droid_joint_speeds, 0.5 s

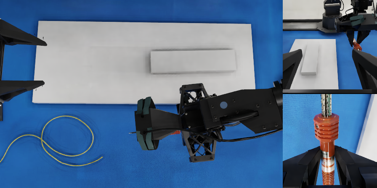R joints 14 6 18 1 65 7, -89 -115 104, 0 -1 -100, 99 12 0, 14. L joints 3 -52 74 8 -26 -7, 4 181 266, 1 -100 -1, -100 -1 -1, 65. Camera -150 4 771, 20 -2 -98, 2 -100 2

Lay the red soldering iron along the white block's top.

[-0.31, -0.04, 0.06, 0.00, -0.01, -0.20, 1.00, 0.00, 0.00, 0.00, 0.00, 0.00, 0.00, 0.00]
